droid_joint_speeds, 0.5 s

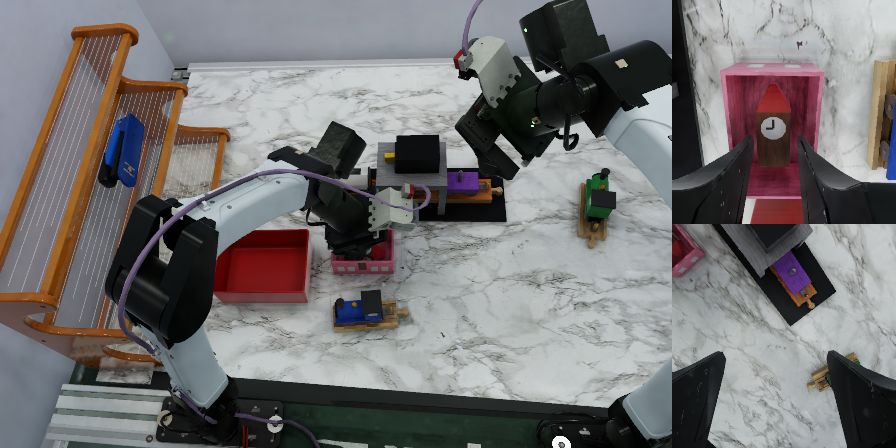R joints 25 94 102 -62 -11 -28, 350 -119 245, 41 43 -81, 81 -58 10, 83. L joints -29 102 69 -42 25 56, 295 91 48, 1 -49 -87, -100 -4 1, 34. Camera -128 5 865, 49 14 -86, 8 -99 -12

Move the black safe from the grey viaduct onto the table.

[-0.11, 0.95, 1.03, -0.27, -0.84, -0.85, 0.11, 0.02, -0.05, 0.13, -0.19, -0.01, 0.03, 0.61]
